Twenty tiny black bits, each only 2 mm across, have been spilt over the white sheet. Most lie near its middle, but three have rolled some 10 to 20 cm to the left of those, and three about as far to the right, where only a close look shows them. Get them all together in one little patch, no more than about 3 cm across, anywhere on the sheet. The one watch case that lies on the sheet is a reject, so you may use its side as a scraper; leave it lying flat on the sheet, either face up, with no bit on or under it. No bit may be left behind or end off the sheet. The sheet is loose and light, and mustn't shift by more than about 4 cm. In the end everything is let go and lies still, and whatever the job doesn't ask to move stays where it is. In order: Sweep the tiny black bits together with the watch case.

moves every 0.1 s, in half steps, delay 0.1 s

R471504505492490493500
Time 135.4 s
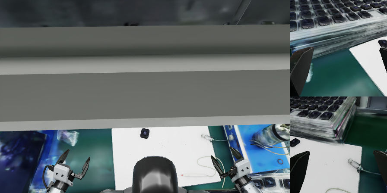C567 R577716285460527588592509539082e567715212 L439715282535525590594499465082e456726219

R440510512486482486500
R439510511485480484500
R435514509482480484500
R429516511481478482500
R438514509483480485500
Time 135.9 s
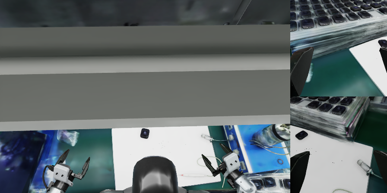C567 R563717288452542577585502552082e573712215 L439715282535525590594499465082e456726219

R434514510483480485500
R428516509480478485500e557466539
R435514506483480488500e555456533
R434518502481480489500
R435514506482482491500
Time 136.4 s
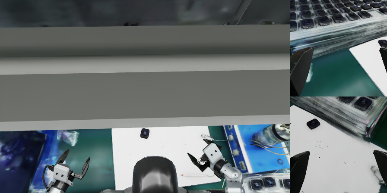C567 R552720290448555565578500563082e582707222 L439715282535525590594499465082e456726219

R434514504483480488500
R459514497485490494500
R469518494485492494500e517472540
R473514499488492494500e517464537
R470506504491492495500
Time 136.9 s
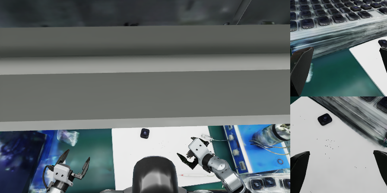C567 R541722291446565553569499572082e588701235 L439715282535525590594499465082e456726219

R474502506493494498500
R481504502493496498500
R485506504493496498500
R487504506493498498500
R487502506496498498500
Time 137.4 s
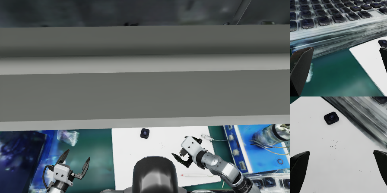C567 R536723292445569547565500576082e590695243 L439715282535525590594499465082e456726219

R487502503494498499500
R491500505
R497500505
R501498504
R502496506
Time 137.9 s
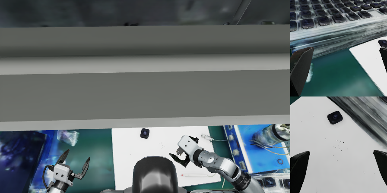C567 R534723291445571544564502577082e590694246 L439715282535525590594499465082e456726219

R502496506
R502496506
R502496506
R501496504
R501496504
hold
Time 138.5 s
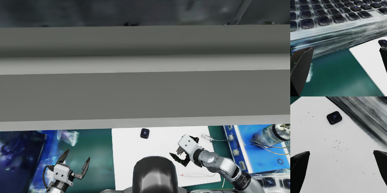C567 R535723292445570545565502576082e590693246 L439715282535525590594499465082e456726219

hold
hold
hold
R483516511499514498476
R468532524499530498476
R456550522494540499487
